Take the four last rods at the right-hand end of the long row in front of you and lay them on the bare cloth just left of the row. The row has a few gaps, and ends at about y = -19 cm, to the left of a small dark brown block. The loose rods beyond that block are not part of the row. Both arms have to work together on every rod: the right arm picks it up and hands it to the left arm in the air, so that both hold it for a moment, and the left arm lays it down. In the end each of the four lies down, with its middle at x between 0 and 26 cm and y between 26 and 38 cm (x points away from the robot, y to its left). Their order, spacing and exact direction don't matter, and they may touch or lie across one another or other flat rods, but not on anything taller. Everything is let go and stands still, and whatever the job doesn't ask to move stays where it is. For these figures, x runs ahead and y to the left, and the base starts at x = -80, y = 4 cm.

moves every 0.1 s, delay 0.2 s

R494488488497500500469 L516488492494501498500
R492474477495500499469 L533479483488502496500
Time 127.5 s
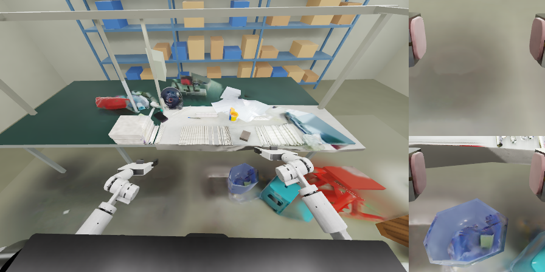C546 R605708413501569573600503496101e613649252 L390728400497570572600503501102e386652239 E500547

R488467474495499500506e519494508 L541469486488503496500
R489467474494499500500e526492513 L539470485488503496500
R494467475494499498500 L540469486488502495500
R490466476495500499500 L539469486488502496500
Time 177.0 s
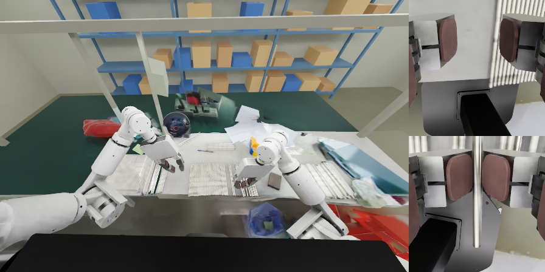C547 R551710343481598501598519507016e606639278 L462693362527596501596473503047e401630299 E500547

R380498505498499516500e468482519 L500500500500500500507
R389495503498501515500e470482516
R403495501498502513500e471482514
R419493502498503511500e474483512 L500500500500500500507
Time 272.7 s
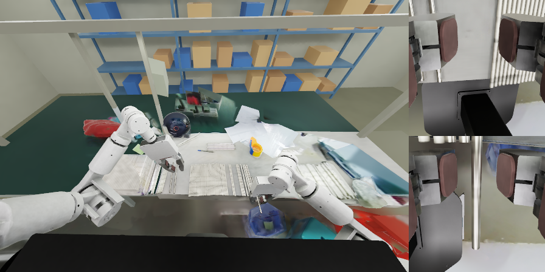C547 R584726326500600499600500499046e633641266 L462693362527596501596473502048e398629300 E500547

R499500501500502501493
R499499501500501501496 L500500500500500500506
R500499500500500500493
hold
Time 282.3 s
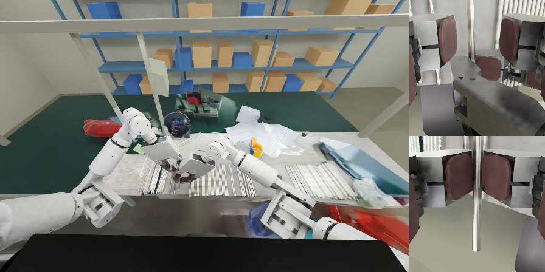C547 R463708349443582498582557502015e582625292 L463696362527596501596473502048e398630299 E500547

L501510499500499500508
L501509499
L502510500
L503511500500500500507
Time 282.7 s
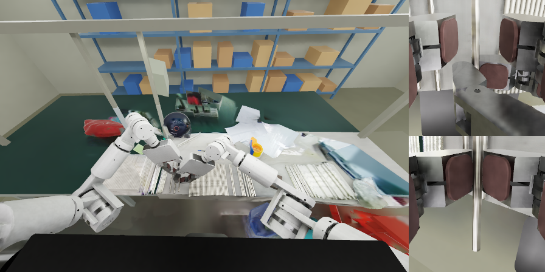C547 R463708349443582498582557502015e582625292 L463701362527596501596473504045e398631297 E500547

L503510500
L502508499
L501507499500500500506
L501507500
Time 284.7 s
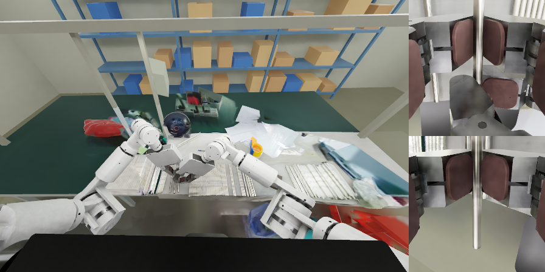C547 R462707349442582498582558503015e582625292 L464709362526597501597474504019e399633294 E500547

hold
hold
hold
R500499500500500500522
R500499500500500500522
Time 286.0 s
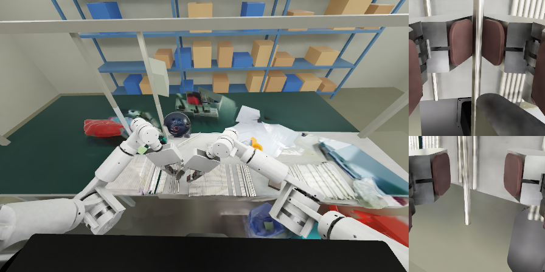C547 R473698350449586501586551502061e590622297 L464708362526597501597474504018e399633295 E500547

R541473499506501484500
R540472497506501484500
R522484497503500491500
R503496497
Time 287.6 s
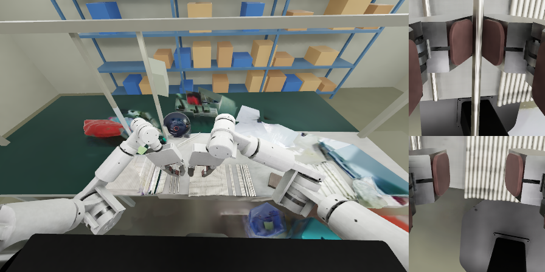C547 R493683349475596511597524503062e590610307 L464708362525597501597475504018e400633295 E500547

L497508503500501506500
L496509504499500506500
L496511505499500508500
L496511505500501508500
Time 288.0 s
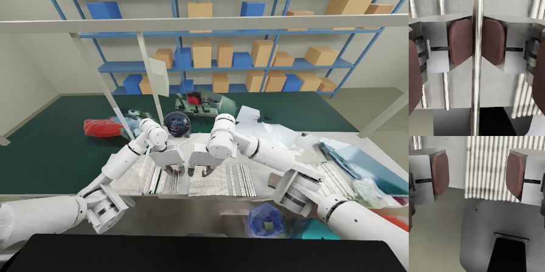C547 R493683349475596511597524503063e590610307 L462713363515599500599485504018e403631298 E500547

L497508503500501506500
L497510502500500506500
L498512503500500507500e506490510
L500509501500500504500e500492508
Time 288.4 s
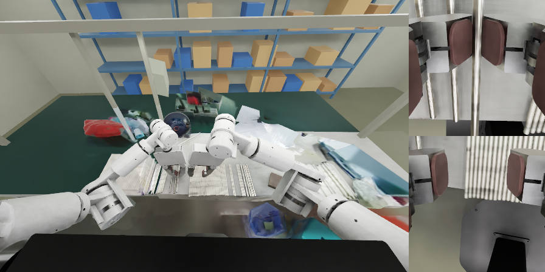C547 R493683349475596511597525503063e590610307 L460717365505600500600495503018e407628301 E500547

L499504501
L499502500500500500506
L500501500500500500506
L500500500500500500508
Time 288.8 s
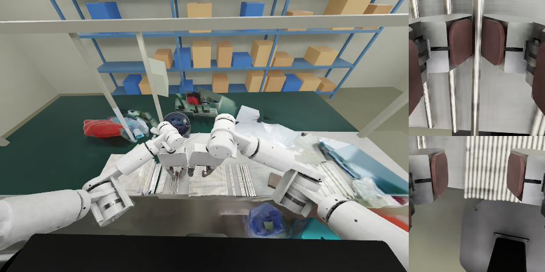C547 R493683349475596511597525503063e590610307 L460720366500600500600500503020e409626303 E500547

L500499500500500500510e495496504
Le494495505
L498499500
L500489500
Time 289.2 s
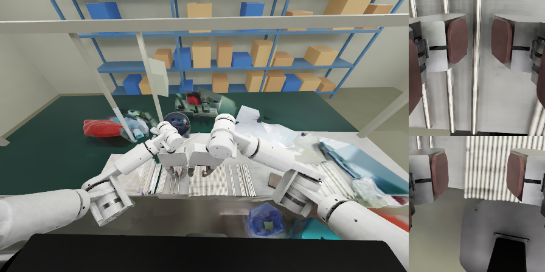C547 R493683349475596511597524503062e590610307 L460720366501600500600499503030e408625304 E500547

L501479500500500500507
L503464497500500492519
L505453493500500485514
L503449493501500483500
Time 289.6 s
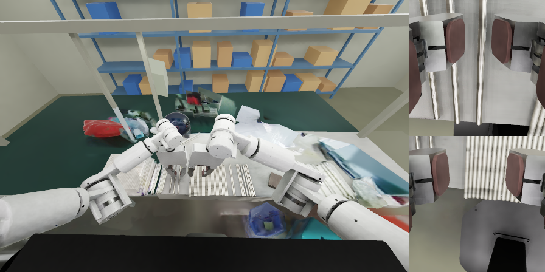C547 R493683349475596511597525503062e590610307 L459716366499600500600501503034e407624305 E500547

L505449491501500482500
L502470495501500490500
L500492499
L501500499500500500505
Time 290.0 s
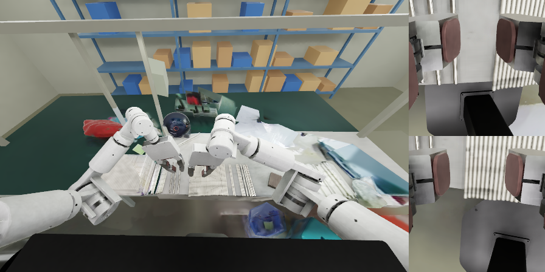C547 R493683349475596511597525504061e590610307 L462694363525597501597475503043e396627302 E500547

hold
L501499498
L501499498500501500507
hold
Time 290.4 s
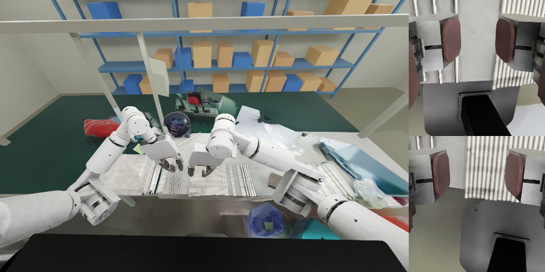C547 R493683349475596511597525503062e590610307 L462693363526597501597474503045e394627301 E500547

hold
hold
hold
hold
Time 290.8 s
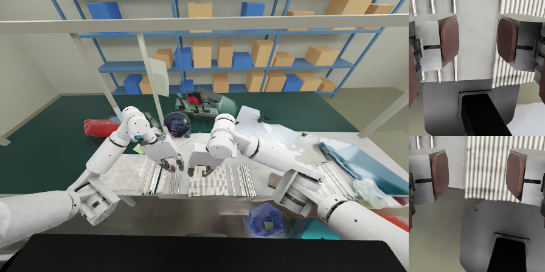C547 R493683349475596511597525503063e590610307 L462694362526597501597474503047e394627301 E500547

hold
L500500500500500500506
hold
hold
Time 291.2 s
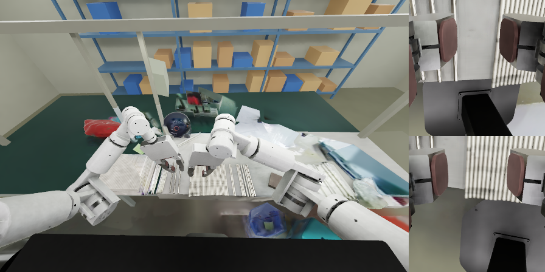C547 R493683349475596511597525503063e590610307 L462694362526597501597474502047e394627301 E500547

L500499500500500500507
hold
hold
L500500500500500500506
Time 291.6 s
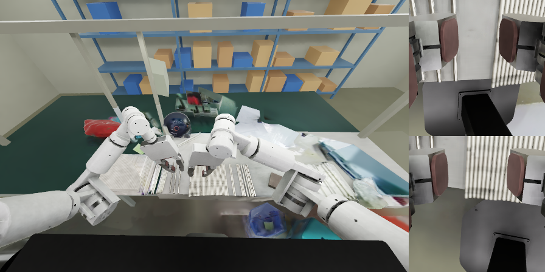C547 R493683349475596511597525503063e590610307 L462694362526597501597474502048e394627301 E500547

hold
hold
hold
hold
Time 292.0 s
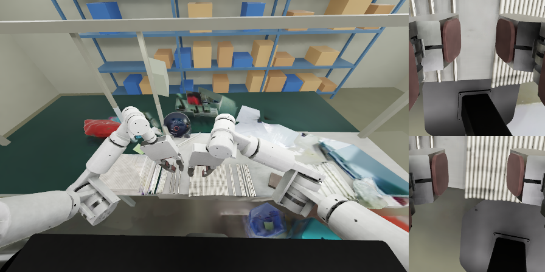C547 R493683349475596511597525503063e590610307 L462694362526597501597474502042e394627301 E500547

hold
hold
L500500500500500500505
hold
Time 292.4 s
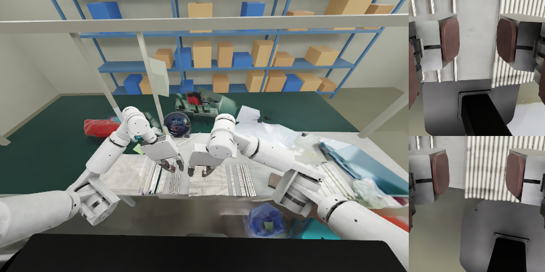C547 R493683349475596511597525503061e590610307 L462694362526597501597474502047e394627301 E500547

hold
L501499500500500500506
hold
hold
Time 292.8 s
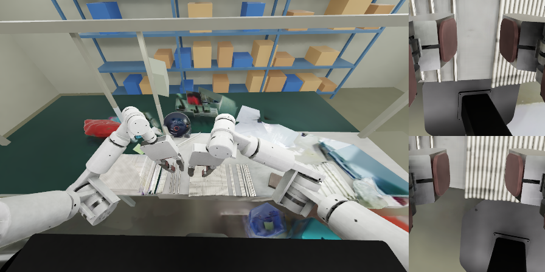C547 R493683349475596511597525503062e590610307 L462694362526597501597474502047e394627301 E500547

L500500501500500500507
hold
hold
L500500500500500500507
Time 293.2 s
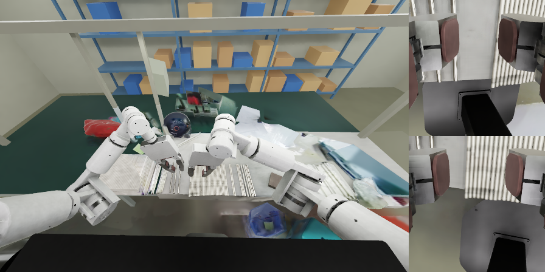C547 R493683349475596511597525503062e590610307 L462693362526597501597474502044e394627301 E500547

hold
hold
L500499500500500500507
hold
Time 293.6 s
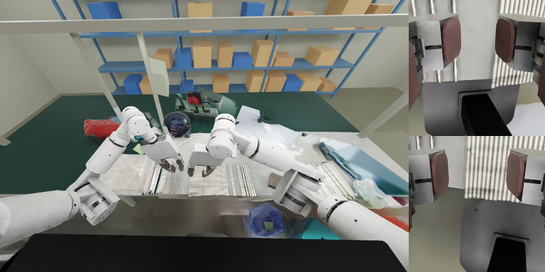C547 R493683349475596511597525503063e590610307 L462693362526597501597474502045e394627301 E500547

hold
L500500500500500500505
hold
hold
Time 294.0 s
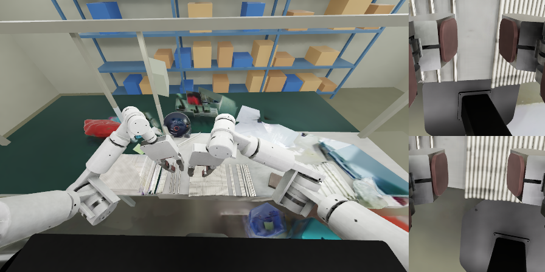C547 R493683349475596511597525503063e590610307 L462693362526597501597474502048e394627301 E500547

L500500500500500500505
hold
hold
hold
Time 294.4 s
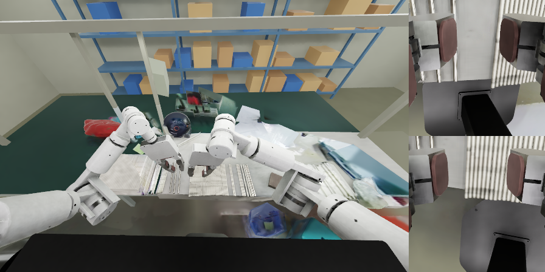C547 R493683349475596511597525503062e590610307 L462693362526597501597474502046e394627301 E500547

hold
hold
hold
L500500500500500500506
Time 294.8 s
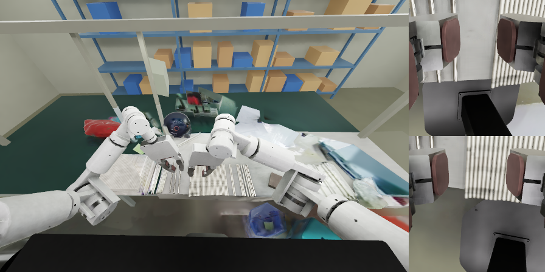C547 R493683349475596511597525503061e590610307 L462693362526597501597474502044e394627301 E500547

hold
hold
L500499500500500500507
hold
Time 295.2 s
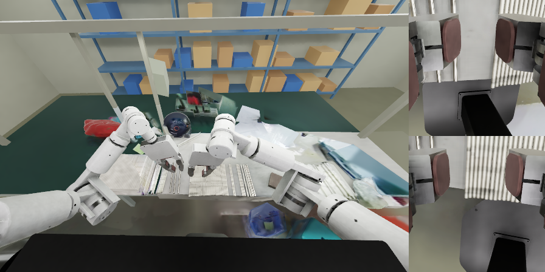C547 R493683349475596511597525503061e590610307 L462693362526597501597474502046e394627301 E500547

hold
L500500500500500500506
hold
R508504508501501500500e507505498
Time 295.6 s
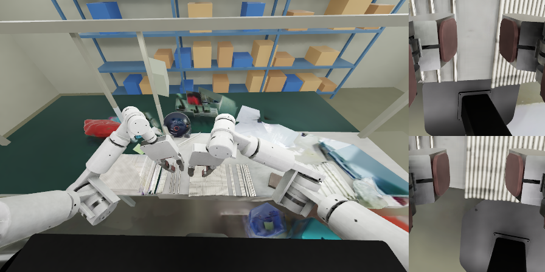C547 R493683349475596511597525503062e590610307 L462693362526597501597474502048e394627301 E500547

R531516531504502500500e524514495 L500500500500500500507
R565532556508503499500e547524490
R601544571511504496500e564530482
R630549572512505492500e573530473 L500500500500500500506
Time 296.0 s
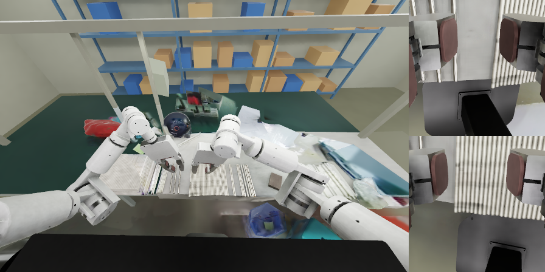C547 R502687358475596516597525503063e597614305 L462693362526597501597474502045e394627301 E500547

R645546562512504488500e573525467
R644538546511502486500e567519464
R622526529509500487500e554512467
R579515514505500491500e535506478
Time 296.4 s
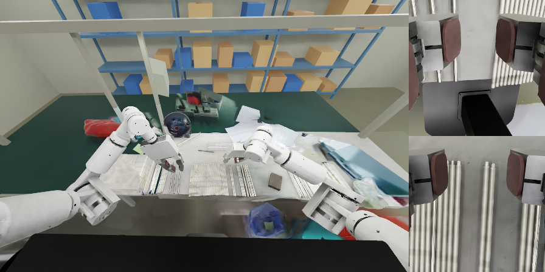C547 R556705386489593534599511503063e624625295 L462693362526597501597474502045e394627301 E500547

R531506503501500497500e513501492
R506501500
hold
hold
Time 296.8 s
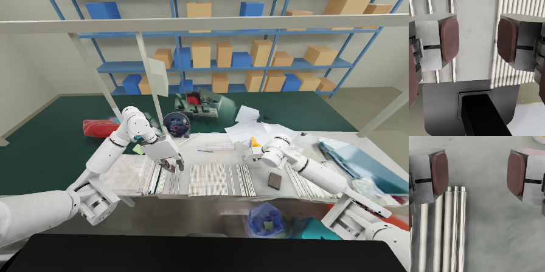C547 R583711391498592540600500503062e637628287 L462693362526597501597474502047e394627301 E500547

hold
L500499500500500500507
hold
hold
